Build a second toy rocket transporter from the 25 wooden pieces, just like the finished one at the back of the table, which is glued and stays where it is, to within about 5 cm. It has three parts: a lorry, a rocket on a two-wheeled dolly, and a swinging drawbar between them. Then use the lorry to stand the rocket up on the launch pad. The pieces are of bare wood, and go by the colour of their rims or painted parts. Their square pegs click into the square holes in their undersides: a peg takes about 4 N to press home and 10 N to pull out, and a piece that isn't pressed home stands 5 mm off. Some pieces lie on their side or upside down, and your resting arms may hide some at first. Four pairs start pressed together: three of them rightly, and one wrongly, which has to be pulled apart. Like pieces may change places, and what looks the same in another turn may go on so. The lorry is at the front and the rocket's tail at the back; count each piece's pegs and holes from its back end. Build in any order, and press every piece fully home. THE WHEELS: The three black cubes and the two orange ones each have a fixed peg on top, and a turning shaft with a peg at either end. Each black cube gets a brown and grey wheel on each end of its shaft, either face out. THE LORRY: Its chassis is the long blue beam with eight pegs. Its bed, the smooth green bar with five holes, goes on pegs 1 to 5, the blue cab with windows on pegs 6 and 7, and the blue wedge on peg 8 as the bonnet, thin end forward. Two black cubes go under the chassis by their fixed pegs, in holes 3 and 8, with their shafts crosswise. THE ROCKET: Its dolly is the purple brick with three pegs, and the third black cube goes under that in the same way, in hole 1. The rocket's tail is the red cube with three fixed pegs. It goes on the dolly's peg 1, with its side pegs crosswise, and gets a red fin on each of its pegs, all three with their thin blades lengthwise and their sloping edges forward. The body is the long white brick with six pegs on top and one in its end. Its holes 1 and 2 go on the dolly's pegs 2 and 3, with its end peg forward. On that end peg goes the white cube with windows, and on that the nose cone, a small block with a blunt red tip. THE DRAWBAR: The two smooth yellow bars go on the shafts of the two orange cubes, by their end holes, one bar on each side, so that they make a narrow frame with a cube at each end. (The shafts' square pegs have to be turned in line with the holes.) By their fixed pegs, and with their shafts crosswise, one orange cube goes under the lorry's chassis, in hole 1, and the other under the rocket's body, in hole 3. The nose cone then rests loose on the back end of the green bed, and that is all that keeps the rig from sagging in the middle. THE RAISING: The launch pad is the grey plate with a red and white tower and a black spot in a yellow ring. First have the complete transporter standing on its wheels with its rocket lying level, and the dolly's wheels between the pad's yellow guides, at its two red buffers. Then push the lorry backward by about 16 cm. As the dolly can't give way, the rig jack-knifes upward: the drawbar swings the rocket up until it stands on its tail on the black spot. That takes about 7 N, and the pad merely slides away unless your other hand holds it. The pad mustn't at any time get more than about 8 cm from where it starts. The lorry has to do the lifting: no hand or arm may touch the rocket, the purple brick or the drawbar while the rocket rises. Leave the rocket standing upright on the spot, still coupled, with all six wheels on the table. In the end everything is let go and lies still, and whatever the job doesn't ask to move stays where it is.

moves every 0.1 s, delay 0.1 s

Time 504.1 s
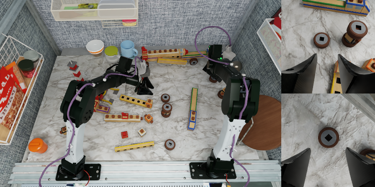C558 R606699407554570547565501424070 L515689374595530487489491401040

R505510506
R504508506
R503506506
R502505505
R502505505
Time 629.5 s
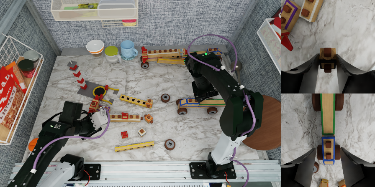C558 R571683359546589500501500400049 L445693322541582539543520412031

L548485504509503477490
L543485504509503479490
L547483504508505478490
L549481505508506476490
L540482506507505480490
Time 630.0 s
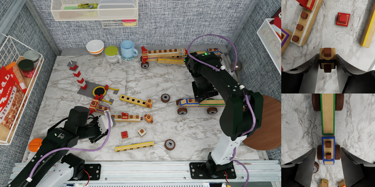C558 R571683359546589500501500400049 L460692320561569539540516410031

L541481505507506480490
L542478505507507479490
L546478504506509478490
L548479501505510477490
L546478503505510478490
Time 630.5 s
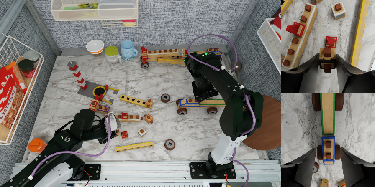C558 R571683359546589500501500400049 L471692318574558534534512407031

L545478503505510479490
L544476503505511479490
L543475502505511480490
L541475501504511480490
L540474500504512480490
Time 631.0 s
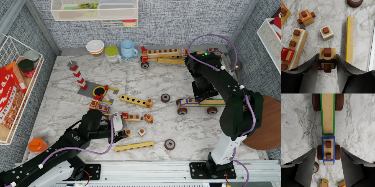C558 R571683359546589500501500400049 L484692317586545524524505403031

L538474500504512481490
L537475499504512481490
L537474498504513482490
L536475497504513482490
L536473497505513482490
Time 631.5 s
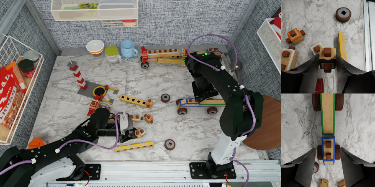C558 R571683359546589500501500400049 L495692316593535510512499401031

L537472497505514481490
L538471497505514481490
L540470498504515481490
L542467498505516481490
L546463500506517480490
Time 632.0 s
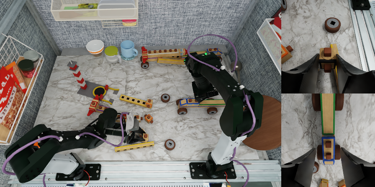C558 R571683359546589500501500400049 L504695314596526495497493400031

L547464499506519479490
L546467497505520480490
L544470496504520481490
L542471495504520482490
L539473494504519484490
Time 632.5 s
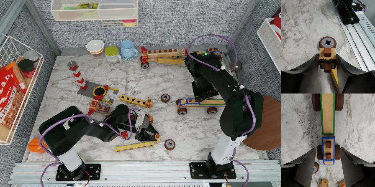C558 R571683359546589500501500400049 L519694313596512475476492403031

L535476494503517486490
L525478494503513488490
L520483494503510490490
L516487495503507491490
L516489496503506492490
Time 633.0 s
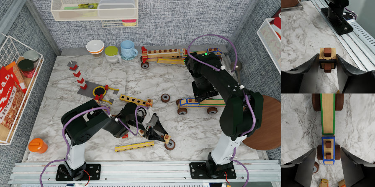C558 R571683359546589500501500400049 L528693311591504459459494409031

L514489498503504493490
L512489499504503494490
L511489500504502494490
L511491500504501494490
L511494500504501494490
